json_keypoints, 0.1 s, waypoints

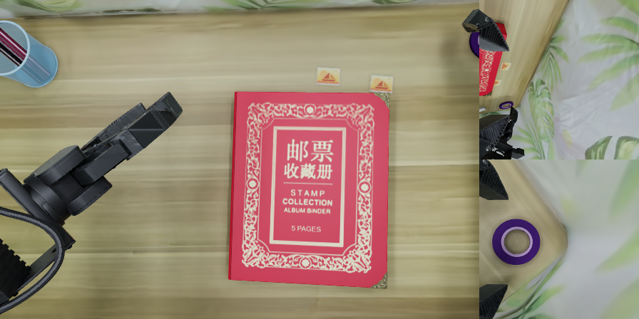R 543 -426 41, 34 -22 -92, -58 -81 -2, 101. L 398 106 261, 66 -60 -45, -2 -61 79, 80. Camera 308 -8 720, 6 4 -100, 0 -100 -4
{"right": {"points": [502.5, -399.5, 150.4, 578.1, -377.1, 41.7, 507.9, -475.0, 39.5]}, "left": {"points": [318.6, 178.3, 315.0, 397.3, 75.7, 301.0, 399.4, 137.0, 221.9]}}

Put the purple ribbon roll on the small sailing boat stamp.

{"right": {"points": [510.1, -399.7, 150.3, 586.1, -377.2, 41.9, 515.9, -474.9, 39.3]}, "left": {"points": [319.7, 178.5, 315.4, 397.1, 75.2, 300.8, 399.6, 136.3, 222.0]}}
